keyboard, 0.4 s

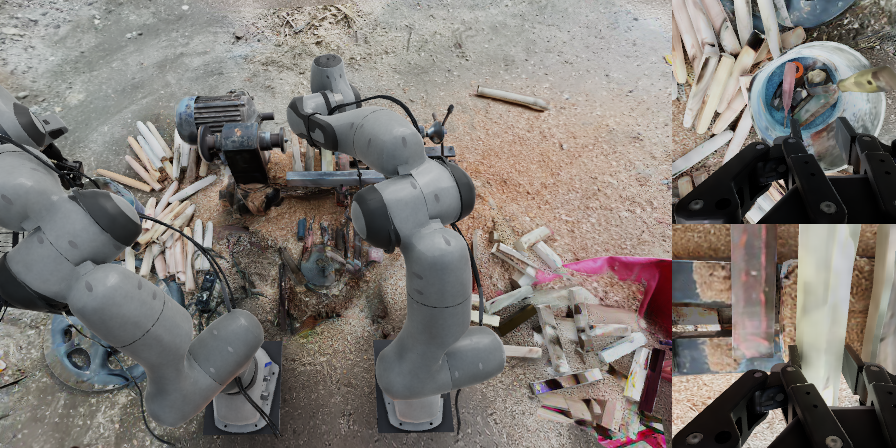R -40 1044 680, -4 99 -10, -100 -4 -2, 36. L -742 948 510, 0 99 -14, -100 0 -1, 32. Camera 1245, -1 92 38, 100 1 0

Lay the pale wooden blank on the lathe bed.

R> d1 f1 x36
